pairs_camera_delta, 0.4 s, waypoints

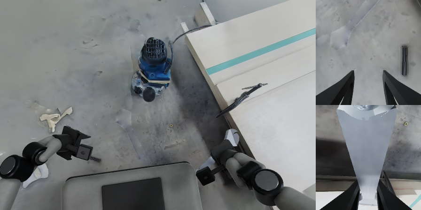R 205 168 730, -8 7 99, -56 -83 1, 22. L -267 137 799, 44 11 89, -28 96 2, 38. Camera 978, 13 -30 -94

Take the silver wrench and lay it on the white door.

R: position x=+157 y=-23 z=+51 rotation rx=-0.2 ry=+12.7 rz=-0.8 grip=-22 | L: position x=-26 y=+59 z=+53 rotation rx=-12.5 ry=-18.6 rz=+2.9 grip=-1
